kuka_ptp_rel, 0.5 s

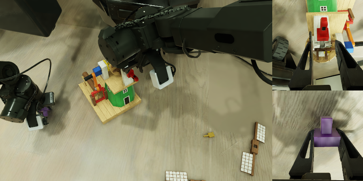R joints 16 107 -65 -16 -22 -19, 254 -250 20, -13 -11 -98, 46 -88 4, 32. L joints -65 93 -46 -8 41 -84, 168 64 238, -19 -24 -95, 76 -65 1, 31. Camera 516 163 642, -56 -14 -82, -25 97 0

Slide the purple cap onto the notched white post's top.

R: PTP_REL {A1 0.77, A2 -3.48, A3 3.32, A4 0.19, A5 -0.56, A6 0.43}
R: GRIP(0.0)
L: PTP_REL {A1 3.10, A2 -3.49, A3 -0.21, A4 0.51, A5 -8.69, A6 -0.29}
L: GRIP(31.5)
